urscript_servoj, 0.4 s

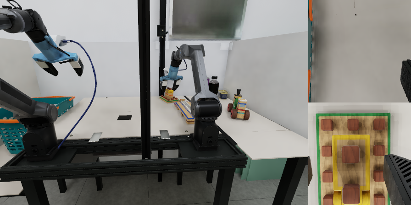R joints 0 127 -112 8 59 -20, 536 -250 77, 34 12 -93, 31 -95 -1, 65. L joints 4 41 -49 -9 61 12, 219 272 237, 67 -7 -74, -9 -100 1, 95. Camera -494 -54 318, 95 -8 -31, -9 -100 0
servoj([0.0033, 2.2187, -1.9627, 0.1405, 1.0361, -0.3505]) # right
rq_move(82) # right
servoj([0.0620, 0.7151, -0.8470, -0.1653, 1.0560, 0.2094]) # left
rq_move(2) # left

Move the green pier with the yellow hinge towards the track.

servoj([-0.0009, 2.2328, -1.9142, 0.1429, 0.9742, -0.3677]) # right
rq_move(78) # right
rq_move(0) # left
